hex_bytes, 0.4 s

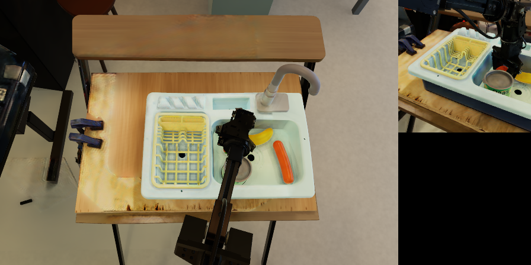R 109 745 239, 1 100 0, -87 1 49, 37. Camera 766, 3 94 34, 100 -4 0

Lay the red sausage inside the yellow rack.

805804732800800800169
